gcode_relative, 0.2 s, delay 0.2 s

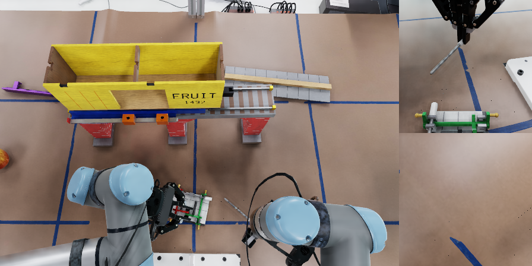R 198 -174 57, 0 0 -100, -75 66 0, 8. L 228 13 43, -16 -69 -71, -97 22 0, 26. Camera 188 -17 806, 35 -1 -94, -1 -100 1

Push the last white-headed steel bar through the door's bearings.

T1 G91 G1 X0.7 Y4.6 Z-11.6 A0.0 B0.0 C0.4 S0.1
T2 G91 G1 X0.0 Y0.0 Z0.0 A0.0 B0.0 C0.0 S0.5
